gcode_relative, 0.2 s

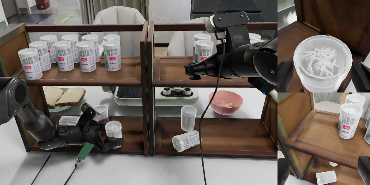R 303 -144 356, 84 31 -44, 35 -94 1, 83. L 407 119 61, 54 -73 -42, -80 -60 1, 68. Camera -249 -31 604, 86 8 -50, 7 -100 -3

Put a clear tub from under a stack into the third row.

T1 G91 G1 X0.0 Y0.0 Z0.0 A0.0 B0.0 C0.0 S84.1
T2 G91 G1 X0.4 Y0.3 Z-0.2 A0.0 B0.0 C0.0 S68.4
